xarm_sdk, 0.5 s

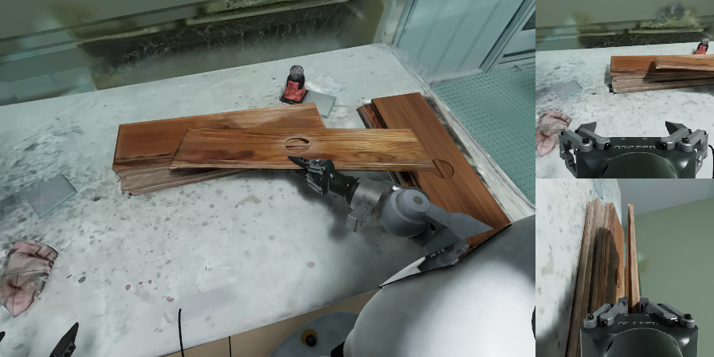R 460 -81 200, 92 35 -20, 24 -10 97, 15. L 304 451 336, 75 -33 -58, -40 -92 1, 102. Camera 88 196 809, 49 -27 -83, -50 -87 -1
right.set_servo_cartesian([460.1, -81.0, 199.5, 101.5, -10.0, 108.9])
right.set_gripper_position(128)
left.set_servo_cartesian([304.4, 450.7, 336.1, 178.7, -54.6, -22.3])
left.set_gripper_position(849)

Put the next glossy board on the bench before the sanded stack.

right.set_servo_cartesian([457.9, -19.7, 190.9, 101.9, -12.7, 116.4])
right.set_gripper_position(0)
left.set_gripper_position(850)
